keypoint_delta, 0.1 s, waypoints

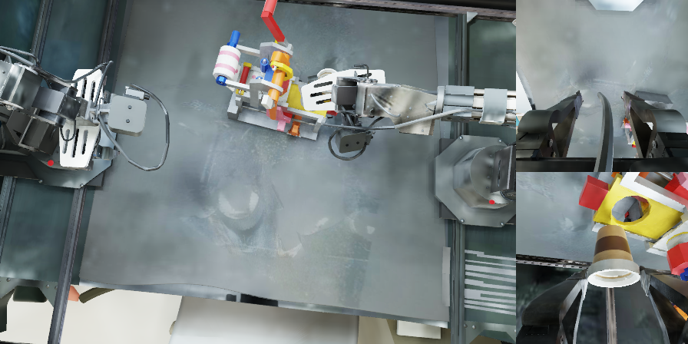R 145 758 332, -8 87 49, -98 1 -20, 50. L -242 672 188, 23 97 -1, 8 -1 100, 47. Camera 919, 1 98 19, 100 -1 0

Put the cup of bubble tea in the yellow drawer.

R489499491449501493530499505 L501500500499499496499499505
